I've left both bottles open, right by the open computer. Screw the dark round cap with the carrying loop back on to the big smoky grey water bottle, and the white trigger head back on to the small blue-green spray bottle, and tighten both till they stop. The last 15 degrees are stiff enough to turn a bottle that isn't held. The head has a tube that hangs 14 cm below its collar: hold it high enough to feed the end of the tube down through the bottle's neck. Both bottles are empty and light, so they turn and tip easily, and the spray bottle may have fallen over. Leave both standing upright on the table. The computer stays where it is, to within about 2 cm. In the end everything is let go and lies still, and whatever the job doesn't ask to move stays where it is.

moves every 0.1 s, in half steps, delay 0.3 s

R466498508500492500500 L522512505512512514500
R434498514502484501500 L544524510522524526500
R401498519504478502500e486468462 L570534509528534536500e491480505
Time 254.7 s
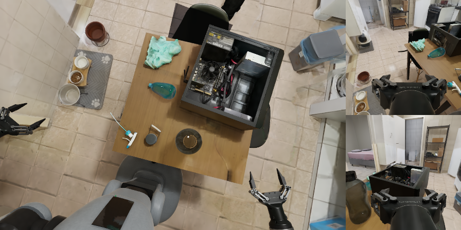C582 R584678224491528596600501509102e519689108 L360679283550560563579499439102e326643147

R388498520504474502500e489456454 L579540513532538542500e486476512
R379504519500472500500 L587544510532540544500
R380498524502472501500 L587540510534540542500
R378496523502472501500e505474478 L586540506535542541500
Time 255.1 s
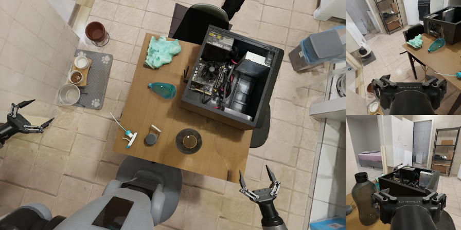C582 R566677228478526594597501523102e518686105 L370686287547559565560533427102e325641148

R380496522502472501500e513468475 L585542503534544538500
R381500520502472501500 L581542497535544536495
R385496521504472502500 L579542492536544532495
R411496517502478501500e521488496 L577540482536548528495
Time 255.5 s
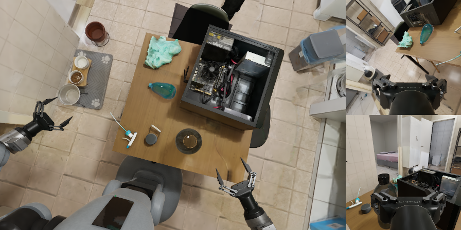C582 R543676233460525588591501541102e518682101 L386694290548556567521567429102e321638154

R432494513503484499500e524486495 L573540476535550525500
R464498504500492500500 L561544473536548524500
R487500501 L561542469535550521500
L557540463534554516500
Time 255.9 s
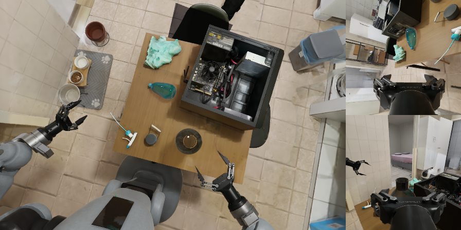C582 R524676236447523581584500555102e521679100 L402701288559549564481585452096e317636162

L553538461535554515500
Re508488492 L546542458533554514500
Re510486491 L548538453532556511500
L544536456532556511495
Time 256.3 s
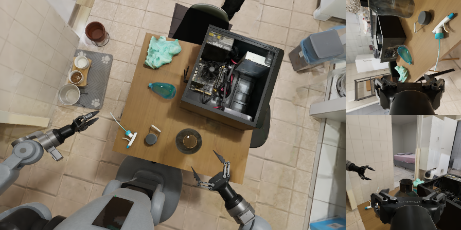C582 R523675236446523581583500556102e522678099 L415709280576542550457590490096e314636173

L542536457532556511495
L542534461535556510495
L543534464535556510500
L542534468537556511500
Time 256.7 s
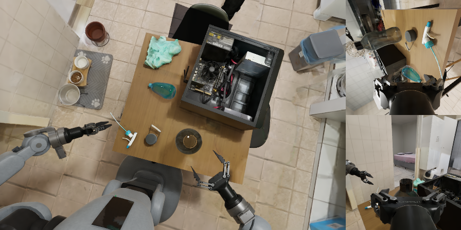C582 R523676236446523581583501556102e523677098 L426715270589539524455583533092e312634193

L540532471538556512500
L537534474538556512500
L538532477539556510500
L537530483539556510500
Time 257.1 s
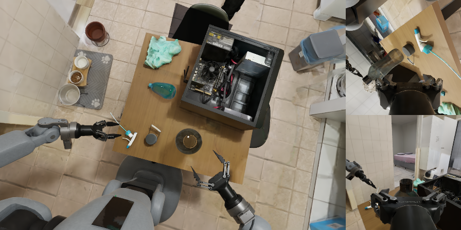C582 R523676236446523581583500556102e523677098 L436721263591542497472565570090e317624224

Re507490494 L540526493540554508500
Re507490494 L539524499543552507494
L538524503543552505494
L540520504543552505495
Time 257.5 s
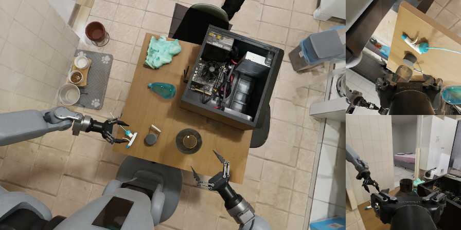C582 R523675236446523581583500556102e523677098 L445726259581552475503539592090e332615251

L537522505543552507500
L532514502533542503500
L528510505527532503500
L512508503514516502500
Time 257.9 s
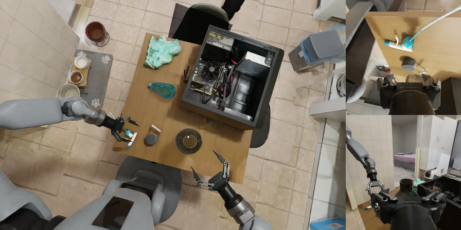C582 R523676236446523581583500556102e524676098 L452732258566566465539510592084e347611264

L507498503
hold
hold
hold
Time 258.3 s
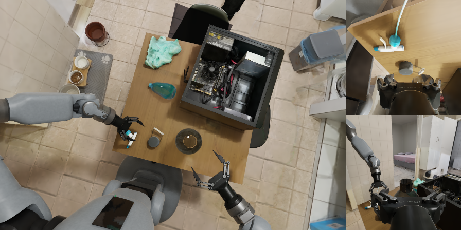C582 R523676236446523581583500556102e524676098 L456733259561571464551500586084e354608269

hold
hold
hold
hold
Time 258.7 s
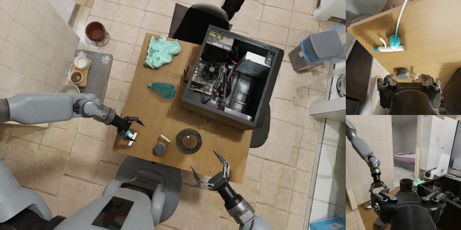C582 R523676236446523581583500556102e524676097 L456733259561571464551500586084e354608269

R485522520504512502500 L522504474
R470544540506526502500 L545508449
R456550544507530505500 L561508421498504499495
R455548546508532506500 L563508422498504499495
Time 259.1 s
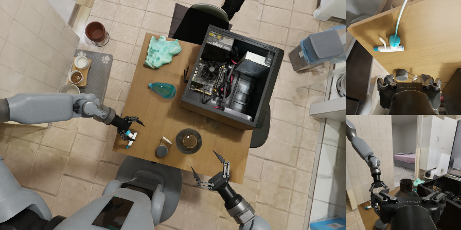C582 R523678238449523583585499552102e519676097 L457733259561571466550499587084e356609270

R464542544508528508500 L557514431
R470540540508526508500e465486490 L551518439
R481536535507524505500e493482486 L543528455
R476544527502518505500 L539534464
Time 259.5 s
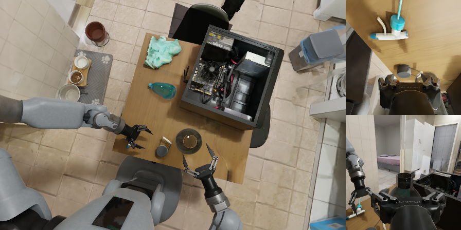C582 R516689248469518593595498532102e503678096 L469736246561571465551499586079e364613274

R489524517500510504500 L534542475
R496508505e539488490 L535542478
Re564480481 L534540480e565522516
R494506498 L534536482e569516516
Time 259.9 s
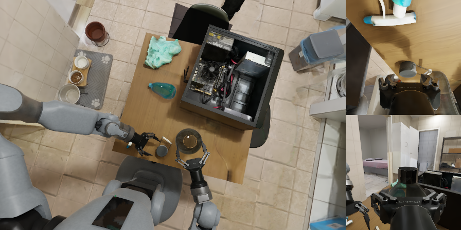C582 R512695254482514597598500518102e499676095 L477743238561571464552499586079e374619278

R496504498500500500460 L515522489502502501462
R500502500500500500460e514494497 L502510496501500503462
R502502501500500500461e521494496 L501502498500500500474
R498506499498498499476 L502500496500500500482
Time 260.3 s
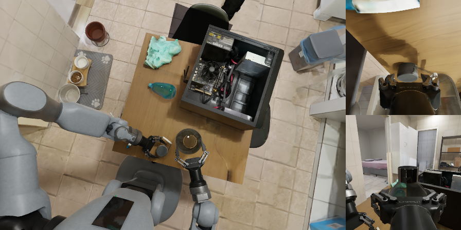C582 R513695254482513598598500518093e505675094 L483749235561571464552499586068e383623280

R499506497498500499477 L501500498500500500482
R501506498498500499477 L500500496500502500482
R500506500498500499477
R500506500
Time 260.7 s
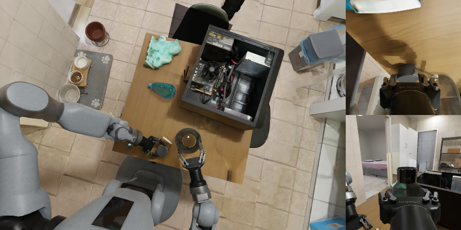C582 R513694254482513598598500518077e506674094 L483750235561571464551499586060e384624281

R500504500
R501506498
R501506498
R501506498
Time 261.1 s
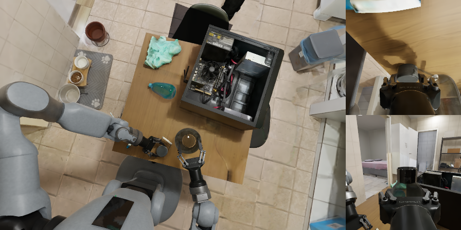C582 R513694254482513598598499518077e506674094 L483750235561571464552499585060e383621280

R500506500
R500506500
R501504498
R503506499 L494462500499498502490
R503506499 L487426499
R502506501 L493396506494488504490
R502506501 L494388508487478510490
R503506499 L500372515484470513490
R501506498 L501364518482464518490e445402455
R501506498 L503362519483462519490e448404448
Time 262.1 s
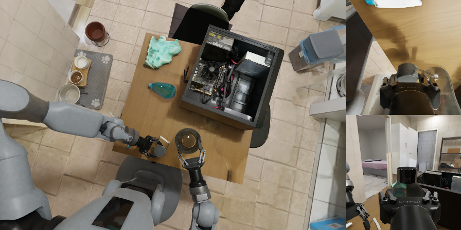C582 R513694254482513598598499518077e506674094 L481732237560573466544506590060e376609277

R503506499 L505362519484462517490
R503506499 L516364520488460512490
R503506499 L528366522496456509490
R503506499 L548376515509452504490
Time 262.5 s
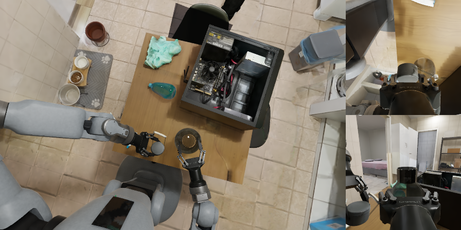C582 R513694254482513598598499518077e506674094 L480705242557577472514524596060e366590268

R503506499 L566386512520450500490
R503506499 L583414498531456493490
R503506499 L597434497541458489490
R503506499 L584464491534468492490
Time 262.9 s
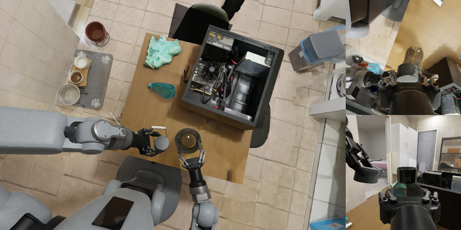C582 R513694254482513598598499518077e506674094 L490679247560580498475521595060e369574258

R503506499 L575478501524478495490e637482498
R503506499 L563494520512488496490e586516518
R503506499 L559508525
R503506499 L530506521
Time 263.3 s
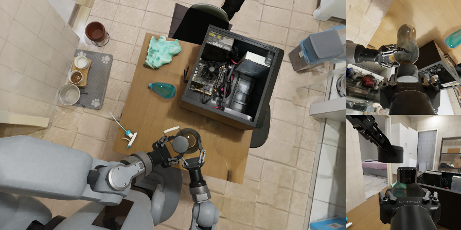C582 R513694254482513598598499518077e506674094 L508670249560572534452500588060e393562255

R503506499 L510500508
R503506499 Le500508506
R503506499 Le499508508
R503506499
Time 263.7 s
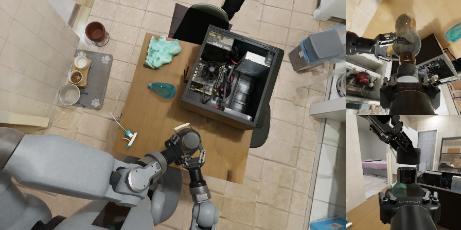C582 R513694254482513598598499518077e506674094 L515671251561571535451499587060e403564257

R503506499 L501496503
R503506499 L501498503
R503506499
R503506499
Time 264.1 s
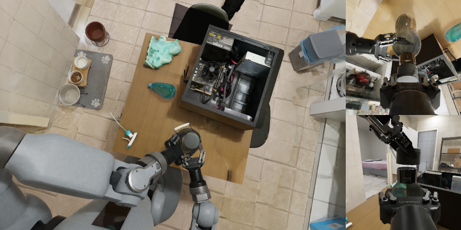C582 R513694254482513598598499518077e506674094 L515671252561571535451499587060e403565258

R503506499
R503506499
R503506499 L498504499502500496490
R503506499 L494508498504500495490
R503506499 L490522494
R503506499 L492526492e507536529
R503506499 L495526496e504544536
R503506499 L497526492
R503506499 L498522495
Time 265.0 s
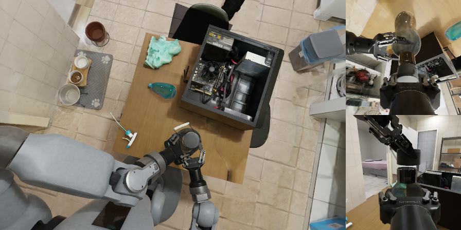C582 R513694254482513598598499518077e506674094 L515673252562569537450498587060e404567260

R500506500 L493528495
R500504500 L490534494e508540527
R498504499 L489532495e504548532
R498506499 L493524495
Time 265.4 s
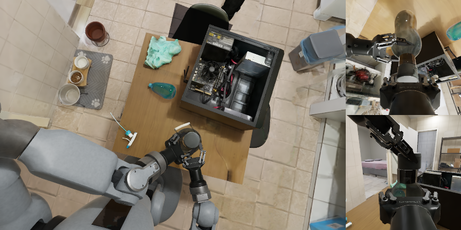C582 R513694254483513598598499518076e506674094 L516675252564568537451499587060e405573265

R498506499 L495520496
R498506499 L495518496
R498506499 L495518496e500536522
R499506497 L495518496e496542524
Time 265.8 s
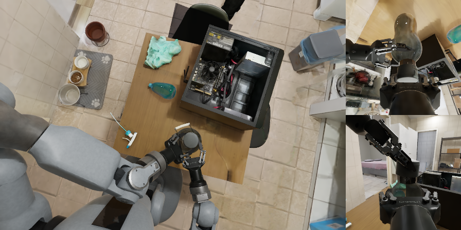C582 R513694254483513598598499517075e506674094 L515679252563568537451499587059e406579269

R498506499 L493518495
R498508499 L493514495
R498508499 L495508496
R498508499 L494508498
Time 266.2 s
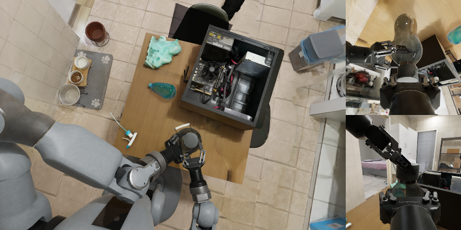C582 R513694254483513598598499517075e506674094 L515681252563568537450499587059e406583271

R498508499 L494508498
R498508499 L495508496
R498508499 L494508498
R499508497 L496504498
R499508497 L497504497
R498508499 L496504498
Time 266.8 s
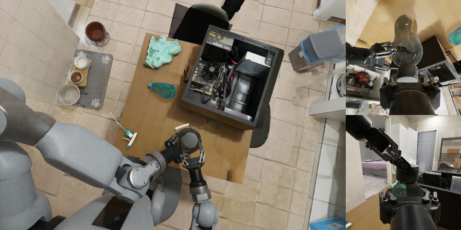C582 R513694254483513598598499518075e506674094 L515681252563569537450499587059e406584271

R498506499 L498494499499502497490
R496506498499496502490 L499486497
R496508498499490502490e552494500 L499488497499510497490
R501508498498484499490e566496503 L503490497499516497490e456518512
R501510498497486497490 L503506499501514498490e469530517
R504510500496490498490 L504522500501510498490
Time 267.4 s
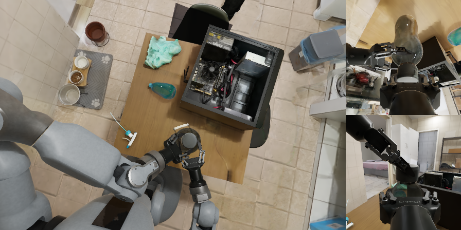C582 R512693254479512597598501521074e509674094 L514681252564569534454500589059e403585272

R503510499498484499490 L504514500499516497490
R498510499498476499490 L499510497497522501490
R494510498498468499490 L496510498499530502490
R495510496496462498490 L497510497499536502490e442508498
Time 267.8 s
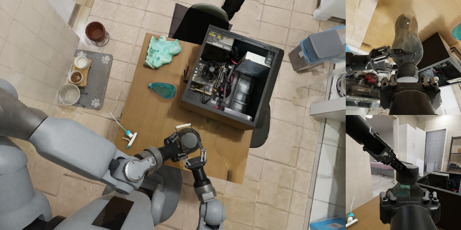C582 R512693254467512594594500533072e521675097 L516682251570567525466500594059e394588273

R495512496497460497490 L496510498498536504490
R494512498497462497490 L496508500498534504490
R494512498497462497490 L495508502499534502490
R495514496498462499490 L497508503499536502490
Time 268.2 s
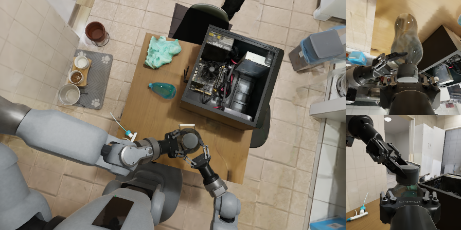C582 R512693254447512584584500554071e535676103 L516682250573567509489499599059e385589273

R497514497498462499490 L496508505499536502490
R499516497497464497490 L495508507499534502490
R501516498497464497490 L497508507501534503490
R503516499497464497490 L499506508501536503490
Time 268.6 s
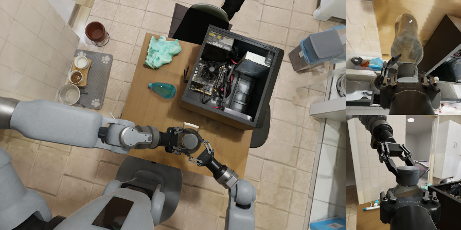C582 R510693253426511566566499575070e552677115 L516682249573567488517500599059e380589272

R506516500497464497490 L502500510500536500490
R509516504497466497490 L505498513501534498490
R508516506497466497490 L505498513503534499490
R509516504498466495490e547484591 L504498510503536499490
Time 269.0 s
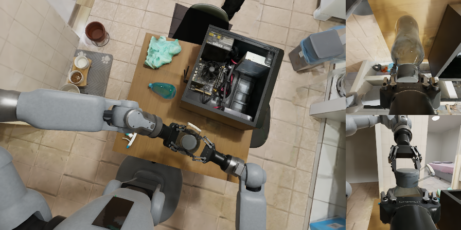C582 R508692251410511542542499591069e564677131 L514684248566568468543501590059e383590273

R509518504498466495490e549470592 L504498510501536498490
R510518502498466495490 L504498510501536498490
R509518504498472495490 L504498510503530499490
R511520500499478493490e564386585 L505498509503522499490
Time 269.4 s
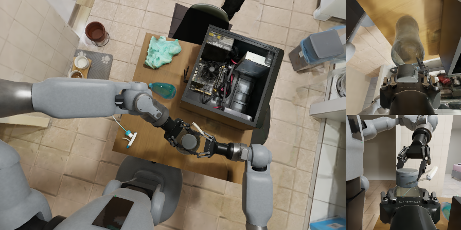C582 R508692250402512516516499599069e574673150 L514684248555568451566501575059e390591275

R509518499499488493490 L504498506503512499490
R509520499496498494490 L505498504
R507518499 L504498502
R507518499
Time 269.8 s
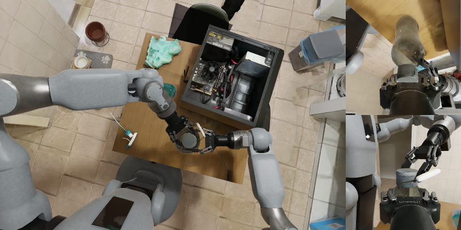C582 R508692250401512499499499600069e584660164 L514684249546568443577501564059e397593276

R507518499
R507518499
R507518499
R505518498
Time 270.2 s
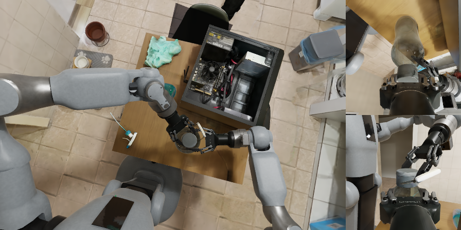C582 R508692250401512499499499600068e585658166 L514684249546569444577500563059e399593276

R505518498 L500498500500514500490
R505518498 L498500499500526500490
R507518499 L500498500500532500490
R507518499 L500498500500536500490
R506518500 L501498503500528500490e541536506
R506518500 L501498503500518500490e525534508
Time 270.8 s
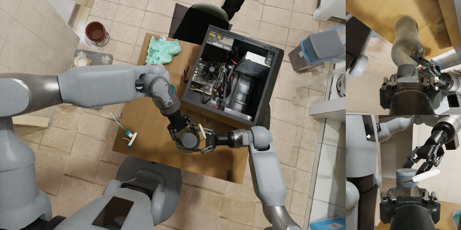C582 R508692250401512499499499600068e585658166 L514684249536569437587500550059e404596276

R506518500 L501498503498508499490
R506518500
R507518499
R507518499
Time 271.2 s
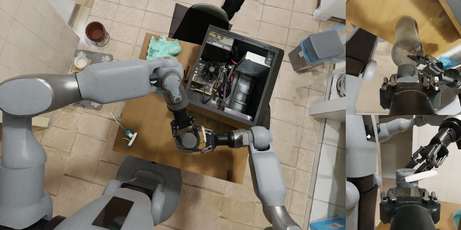C582 R508692250401512499499499600068e585658166 L513684249526569432593500536059e411601277

R507518499
R507518499
R507518499
R507518499
R507510499500500496532
R507502499500500496532
R506500500499518497525
R503492508502538501507
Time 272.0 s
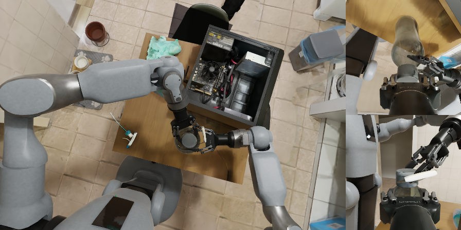C582 R509693250401513498498500600083e585656163 L513684249526568432593500536059e411601277

R503498499500558500500e517398392
R500496500500572500500
R497498486498574499500
R490496487497574501500
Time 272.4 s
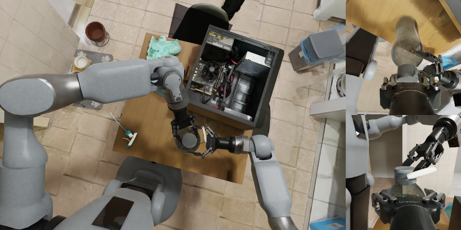C582 R510693254405513527527499596100e587645155 L513684249526568432593500536059e411601277

R490494487498576504500
R492492488498578506500
R492498488498570506500e500482504
R495500491500562506500
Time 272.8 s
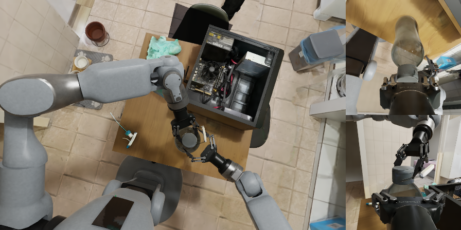C582 R513694255433515573573497568100e587623141 L513684249526569432593500536059e411601277

R492500492499538508460
R486498492499512508460
R498496499501502503464
R500498500499500502475
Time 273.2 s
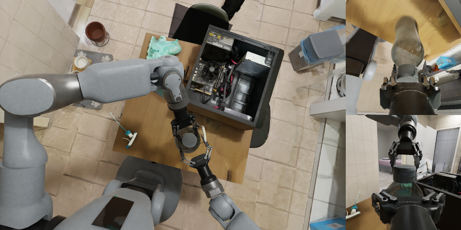C582 R512695254465514593594499535090e587620140 L514684249526569432593500536059e411601277

R500498500500486500476
R498498499500472500476
R499500497501454498490
R499500497501442498490 L504500500
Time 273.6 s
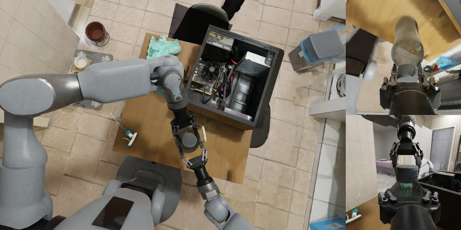C582 R511695254462513592592500538078e587621140 L513684249526569432593500536059e411601277

R502502496502438496490 L506500500
R503506499502438496479 L506500502
R503508499500438496480 L506500502
R503510499499438497480 L506500502
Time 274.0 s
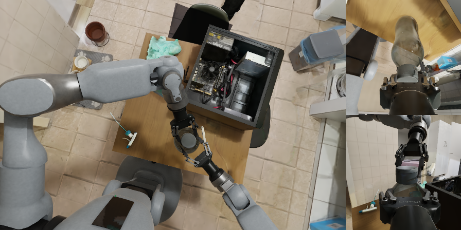C582 R510694252429512569570500571075e587624141 L513684249525568431594501535059e411601277

R505512498499438497482 L505500504
R505514498499438497482 L503500503
R504514500499450497483e481604587 L503500503
R504516502499460497484e484562584 L503500503
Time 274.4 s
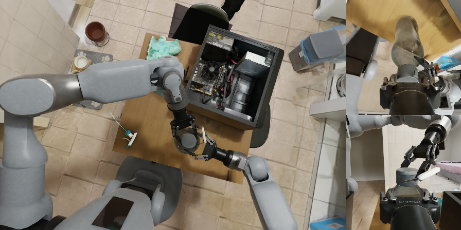C582 R509693251405512529529499596072e587642150 L513684248525568431594501535059e411601277

R504516502499480497484 L503500503
R505518504500496496485
R504518500500502496486
R504518500499502497487
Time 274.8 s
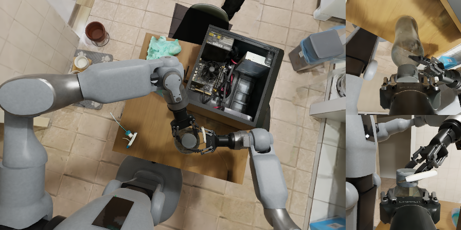C582 R509692250401512499499499600068e585657164 L513684249526568432593501536059e411601277

R503518499499502497487
R504518500
R504518500
R504518500
R503518499 L500500500500510500490
R503518499 L500500500500518500490
R503518497 L501498498500522500490
R503518497 L499498497500522500490
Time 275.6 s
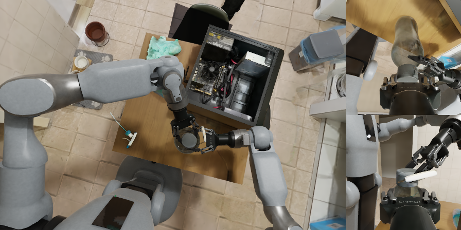C582 R509692250401512499499499600068e585657166 L513684249524569431594500533059e413602277

R503518497 L501500498500518500490
R502520494 L501498498498514499490
R500520494 L500498496498508499490
R501520492 L498498495
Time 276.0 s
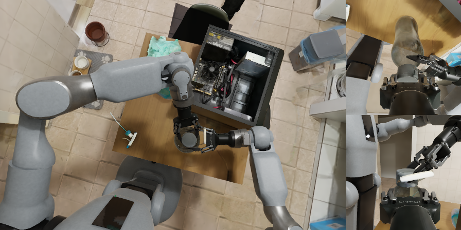C582 R509692251401512500500498600067e585657166 L513684250514569429598500519059e419604276

R501518492 L499498493
R501518492 L499498493
R501520492 L499498493
R501520492 L498498495
